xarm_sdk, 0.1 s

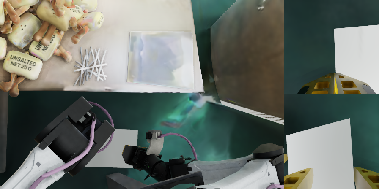R 86 -259 -278, 51 27 -81, -28 -84 -46, 48. L 136 -104 -317, -11 -32 -94, -26 -91 34, 0. Camera 149 -26 710, 11 -29 -95, -21 -94 26
right.set_servo_cartesian([86.2, -258.7, -277.6, -150.6, -20.9, -30.0])
right.set_gripper_position(436)
left.set_servo_cartesian([135.8, -103.8, -316.6, 160.3, 1.0, -16.2])
left.set_gripper_position(0)

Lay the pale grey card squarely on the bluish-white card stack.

right.set_servo_cartesian([88.0, -243.0, -265.4, -142.4, -18.6, -33.2])
right.set_gripper_position(437)
left.set_servo_cartesian([133.8, -102.6, -320.6, 160.4, 0.0, -17.0])
